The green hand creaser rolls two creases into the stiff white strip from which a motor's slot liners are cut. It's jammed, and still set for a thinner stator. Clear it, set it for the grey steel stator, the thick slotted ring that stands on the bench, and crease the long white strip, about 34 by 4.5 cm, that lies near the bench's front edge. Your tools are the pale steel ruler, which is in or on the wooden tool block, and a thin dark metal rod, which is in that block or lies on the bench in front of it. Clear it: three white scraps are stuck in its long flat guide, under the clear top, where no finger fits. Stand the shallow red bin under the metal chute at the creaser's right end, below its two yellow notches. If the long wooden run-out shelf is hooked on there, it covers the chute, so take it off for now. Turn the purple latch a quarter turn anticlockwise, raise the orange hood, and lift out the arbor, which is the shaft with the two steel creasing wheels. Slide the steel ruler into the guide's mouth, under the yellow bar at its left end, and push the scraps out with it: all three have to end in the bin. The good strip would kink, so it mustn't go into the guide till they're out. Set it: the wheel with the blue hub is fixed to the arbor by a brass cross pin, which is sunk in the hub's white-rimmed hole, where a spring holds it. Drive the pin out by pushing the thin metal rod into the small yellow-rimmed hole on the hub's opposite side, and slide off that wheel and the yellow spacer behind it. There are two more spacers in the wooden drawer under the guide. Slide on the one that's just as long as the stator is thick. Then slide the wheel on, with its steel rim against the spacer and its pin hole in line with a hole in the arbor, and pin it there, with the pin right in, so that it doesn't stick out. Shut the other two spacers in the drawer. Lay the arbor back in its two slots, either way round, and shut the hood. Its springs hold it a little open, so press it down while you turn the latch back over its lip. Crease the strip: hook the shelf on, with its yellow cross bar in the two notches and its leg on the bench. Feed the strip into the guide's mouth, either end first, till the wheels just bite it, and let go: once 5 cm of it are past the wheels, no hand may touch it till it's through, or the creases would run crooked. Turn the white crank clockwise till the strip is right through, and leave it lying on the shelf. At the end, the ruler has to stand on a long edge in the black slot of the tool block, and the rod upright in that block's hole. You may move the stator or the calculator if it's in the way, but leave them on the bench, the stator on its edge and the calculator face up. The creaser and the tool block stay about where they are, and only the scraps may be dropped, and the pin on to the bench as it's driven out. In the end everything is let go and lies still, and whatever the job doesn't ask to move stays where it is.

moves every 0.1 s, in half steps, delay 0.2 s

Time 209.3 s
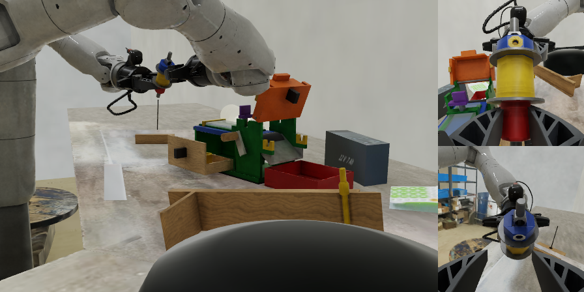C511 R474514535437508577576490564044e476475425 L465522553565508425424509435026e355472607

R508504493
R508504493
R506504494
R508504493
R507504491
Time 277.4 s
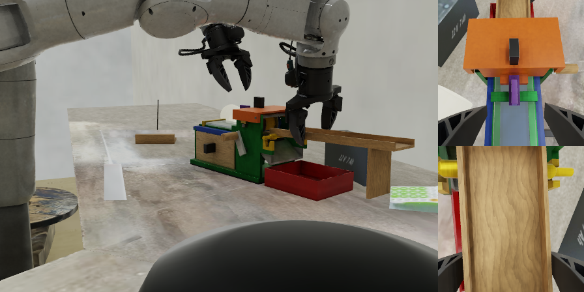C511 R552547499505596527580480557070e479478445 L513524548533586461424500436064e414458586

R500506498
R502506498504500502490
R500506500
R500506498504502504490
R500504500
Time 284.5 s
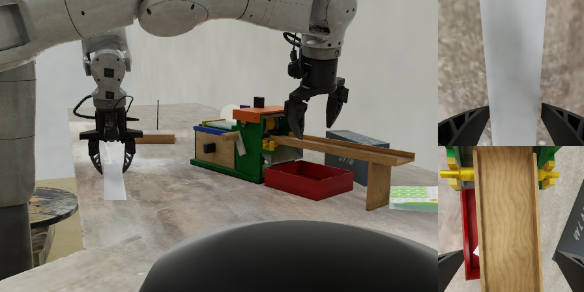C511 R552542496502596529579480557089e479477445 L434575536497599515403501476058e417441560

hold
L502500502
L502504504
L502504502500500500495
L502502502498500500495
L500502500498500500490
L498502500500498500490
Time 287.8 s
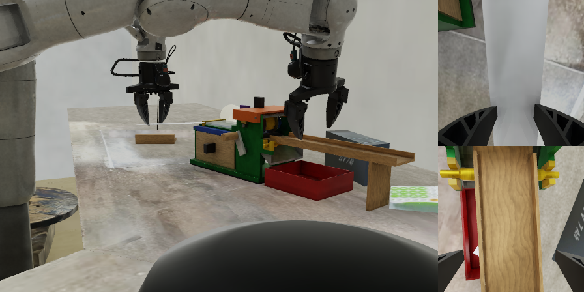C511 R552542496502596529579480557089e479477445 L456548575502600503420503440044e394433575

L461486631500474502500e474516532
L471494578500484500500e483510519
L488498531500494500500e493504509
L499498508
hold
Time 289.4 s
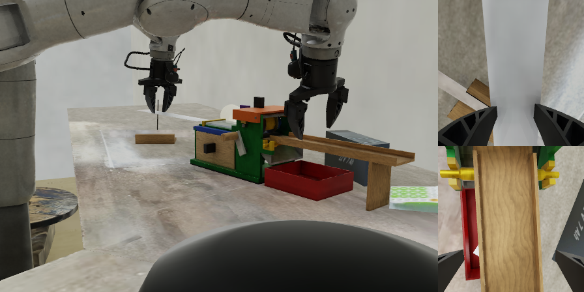C511 R552542496502596529579480557089e479477445 L453547620491599512424501436044e400440580

L507500491
L515502483
L520502477
L520502475
L520502477
L520502477
L521502479
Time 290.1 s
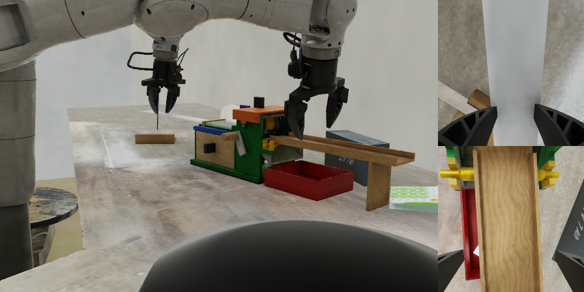C511 R552542496502596529579480557089e479477445 L456548616491599512424501436044e402440578

L520502477
L520502477
L520502477
L522500476
L522500474
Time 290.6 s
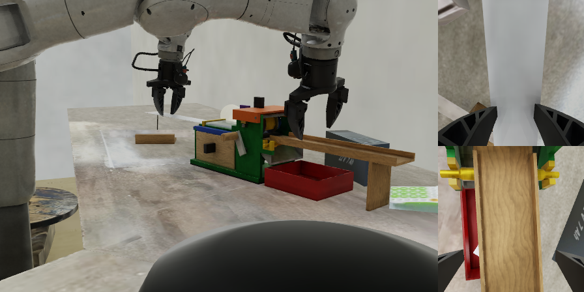C511 R552542496502596529579480557089e479477445 L461548610491599512424501436044e405440576

L520500475
L520502475
L520502477
L520500475
L518500475
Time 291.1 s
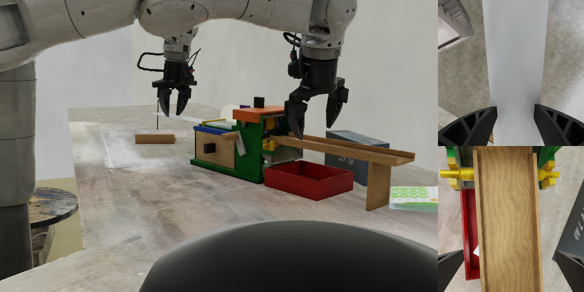C511 R552542496502596529579480557089e479477445 L466548605491599512423501436044e409441574

L518502475
L520502475
L520500475
L518500477
L518502477
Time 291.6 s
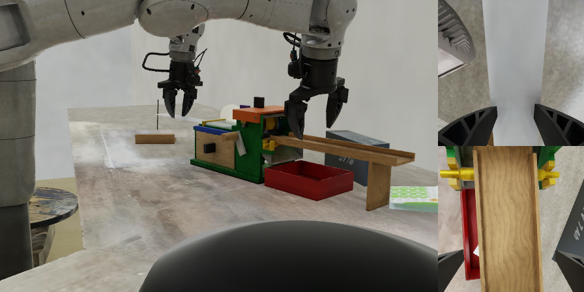C511 R552542496502596529579480557089e479477445 L470548599491599512423501436044e412441571

L520502475
L520502473
L520502473
L520502475
L520502475
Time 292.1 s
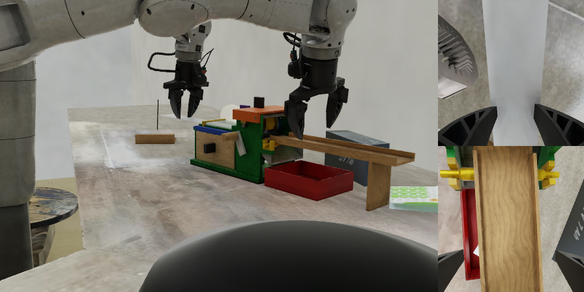C511 R552542496502596529579480557089e479477445 L475548593491599512424501436044e415443569

L518502475
L518502475
L518500475
L518500475
L520502475
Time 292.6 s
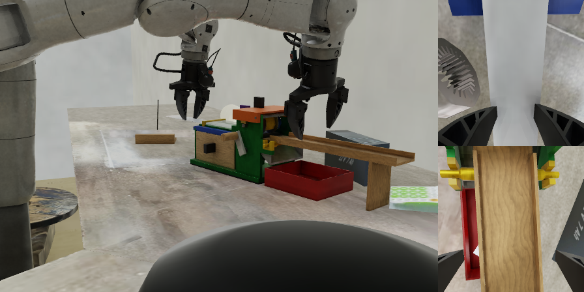C511 R552542496502596529579480557089e479477445 L480548588491599512423501436044e418444566

L520502473
L520502473
L518502475
L518502475
L518502473
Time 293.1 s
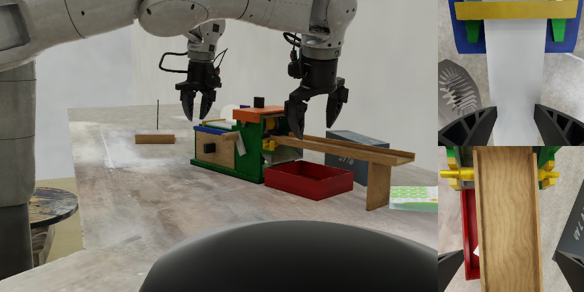C511 R552542496502596529579480557089e479477445 L485548582491599512423501436044e422446563

L520502473
L520502473
L520502473
L520502473
L520502473
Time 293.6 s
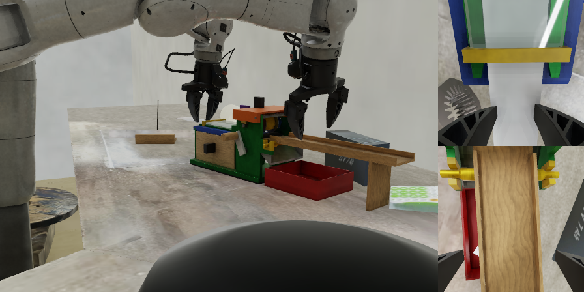C511 R552542496502596529579480557089e479477445 L489548577491599513424501436044e425448560

L511502481498500500514
L503502490500500500512
L500500496500500502507
L502500496
hold
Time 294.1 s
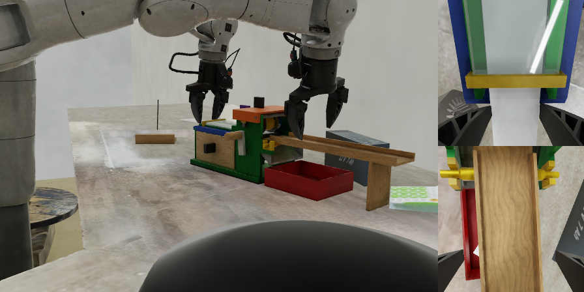C511 R552542496502596529579480557089e479477445 L492548573491599512424501436055e427450557

hold
L498490500
L498478500
L484452499500500498517
L468434496500500498517
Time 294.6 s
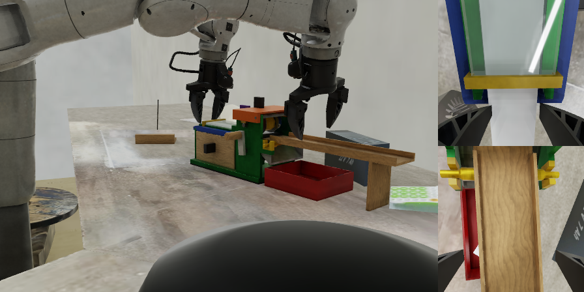C511 R552542496502596529579480557089e479477445 L492547573490599512424500436055e426449557

L460422495500498498527
L459422493500500498518
L476452496500500498510
L494482498
hold
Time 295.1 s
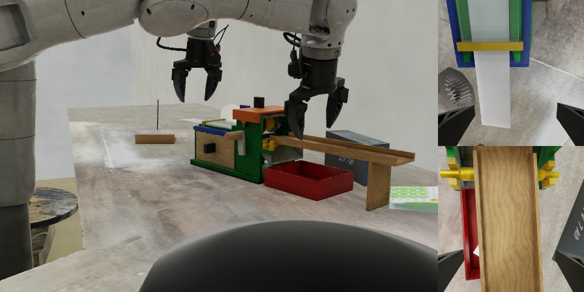C511 R552542496502596529579480557089e479477445 L484532572490599512424501435088e418439556

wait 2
R500500500500498498500e500498496
R498500498498492496500e499496490
R491500493495484492500e499492480
R487498493493478490500e496486470
R482498493493470488500e494484464
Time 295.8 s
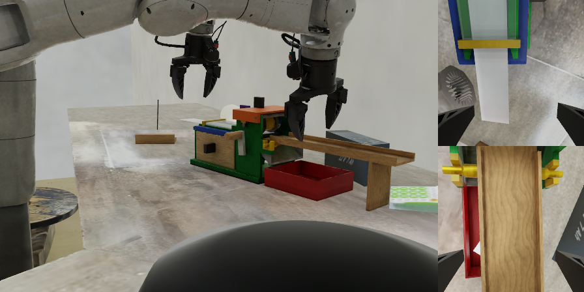C511 R552543496503596528577480561089e479477443 L483531572491599512424501435088e416438556

R478494497493464484500e493484458
R470490500493460480500e489482451
R464486506495454480500e486482447
R456482509495450478500e484484447
R453478511494450476500e482486445
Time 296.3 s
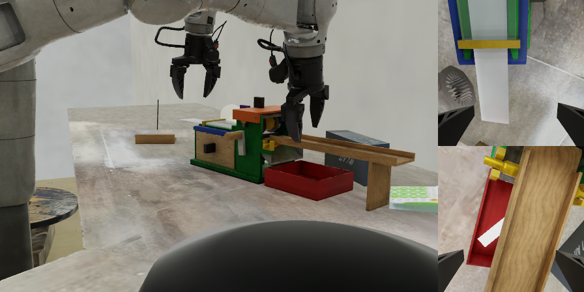C511 R547542494510597522551476583089e477473433 L483531572491599512424501435088e416438556

R445472518496448476500e480488445
R443472520497450478500e481492449
R441472520499452478500e481494453
R441472518499454478500e479494455
R445474516499460480500e481496461
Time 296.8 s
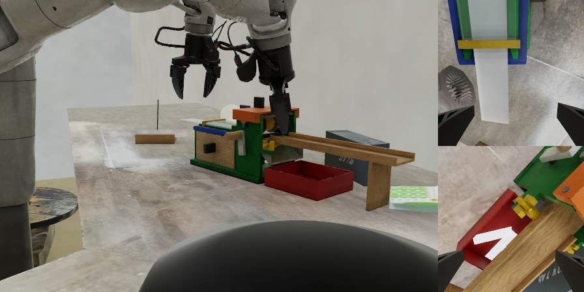C511 R535536497520595524504474597089e473470420 L483531572491599512424501435088e416438556

R453478513499468484500e484498471
R465484510499476488500e489500479
R478488505500486494500e493500486
R490494503e498500494
R498496500
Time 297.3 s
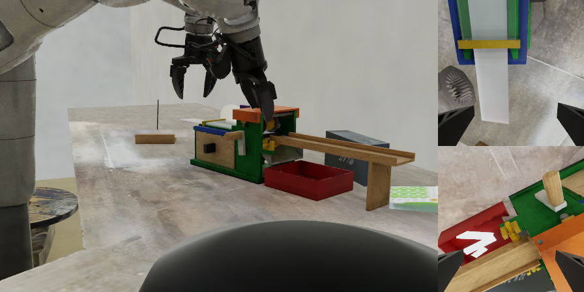C511 R524532500525592529473478594089e469469412 L483531572491599512424501435088e416438556

hold
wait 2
R490506507498494494500e500502500
R467522518491480483500e502506500
R436540532484462473500e504510500
R411544544486452469500e504512500
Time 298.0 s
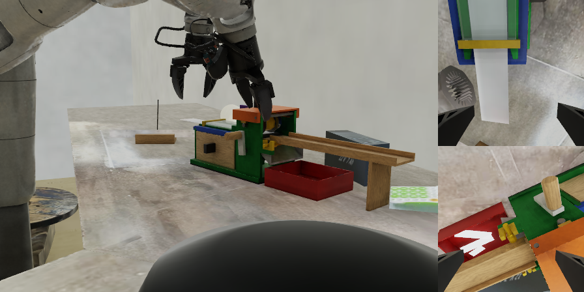C511 R522532501528591529467481592089e469470411 L483531572491599512424501435088e416438556

R409534544490454473500e504512498
R430522531495468482500e502510500
R467510514499486492500e502504500
R492502503
R500502500
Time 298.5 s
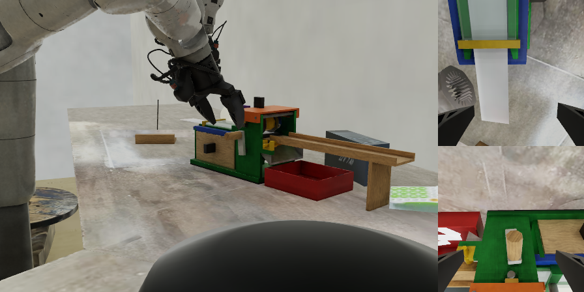C511 R505539510539587532437500578089e470472411 L483531572491599512424501435088e416438556

hold
hold
R504512504500500500460
R509524507500500502460
R509530507498500502464
R509530507498500500483
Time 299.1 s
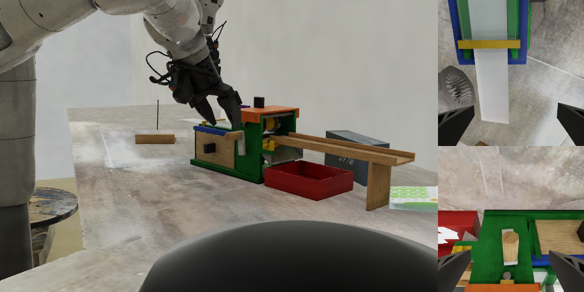C511 R505540511539586533436499577066e470472411 L483531572491599512424501435088e416438556

R509530509500500500494
R509530509
R509528507
R506524506
R504514504500500502467
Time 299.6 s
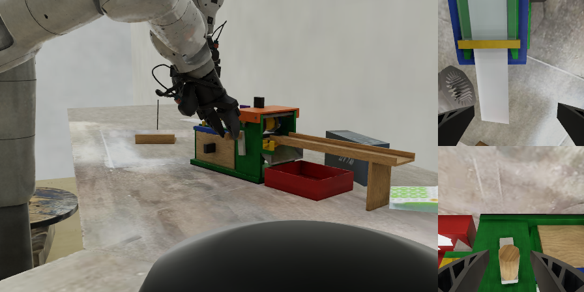C511 R508547513539586533436499577041e472474414 L483531572491599512424501435088e416438556

R502506502500500502467
R500502500500500500481
R500502500498500500490
R500502500498500500490
R500502500500500500490
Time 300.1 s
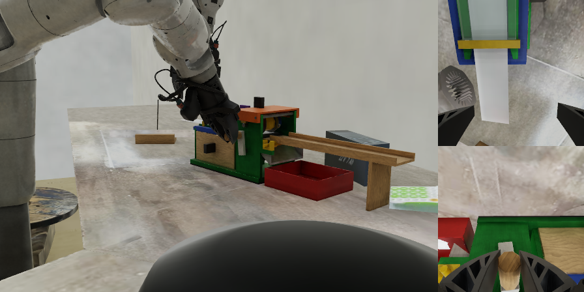C511 R508549514538586533436499577019e473475415 L483531572491599512424501435088e416438556

R507504489
R515508481
R520510475
R520512475
R518520477
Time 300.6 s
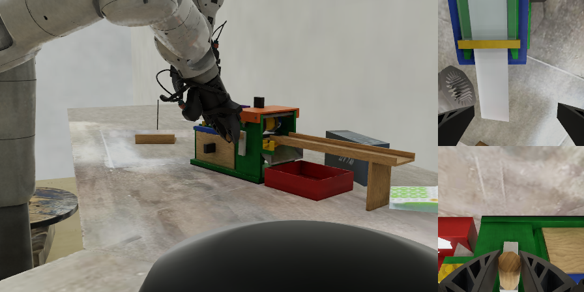C511 R510549512538586533436499577019e472476414 L483531572491599512424501435088e416438556

R517526479
R513528483
R509526487
R506528494
R502532496
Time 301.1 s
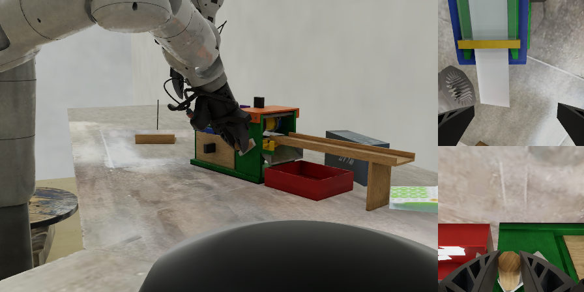C511 R514554506539586532436500577019e471478411 L483531572491599512424501435088e416438556

R500532500
R498530500
R494530506
R491528511
R489528513
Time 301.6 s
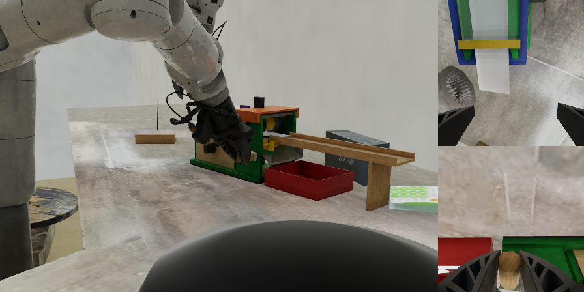C511 R515561506539586533436499577019e472481411 L483531572491599512424501435088e416438556

R487526513
R485520517
R481516521
R480514523
R480512523
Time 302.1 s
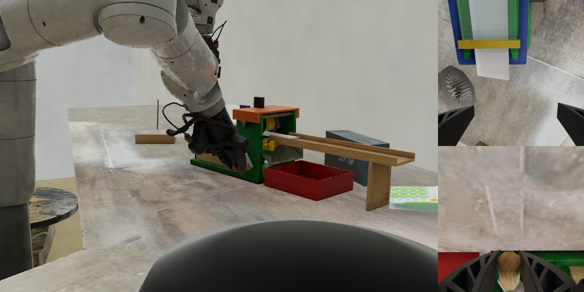C511 R513566509539586532437499577019e474483414 L483531572491599512424501435088e416438556

R478504524
R478498526
R476494526
R476492528
R474476530
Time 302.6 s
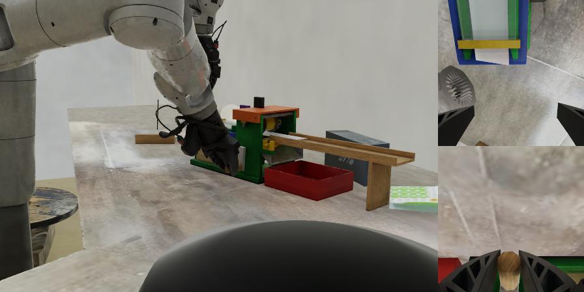C511 R508568514539586532437500578019e476483419 L483531572491599512424501435088e416438556

R472460532
R481446519
R492442507
R507446489
R517452479
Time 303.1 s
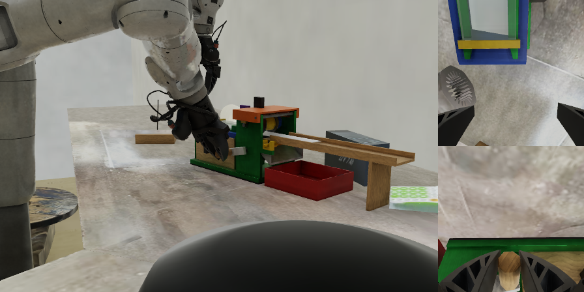C511 R503559520538586533436499577019e476480423 L483531572491599512424501435088e416438556

R520468475
R520484475
R520490475
R520492475
R520500475
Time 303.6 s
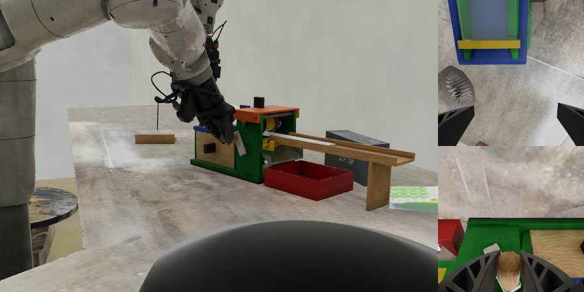C511 R507550516538586533436499577019e474476417 L483531572491599512424501435088e416438556

R520508475
R522512472
R522514472
R518522477
R515526481
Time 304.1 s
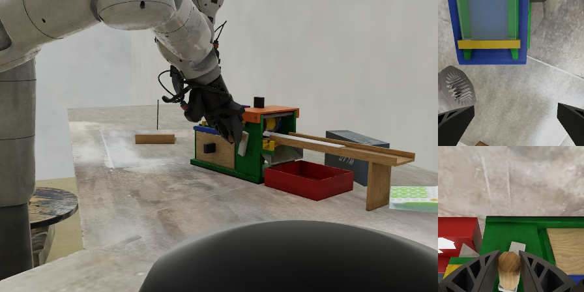C511 R511550510538586533436499577019e472477412 L483531572491599512424501435088e416438556

R511528485
R509528487
R504530494
R502530498
R498532500
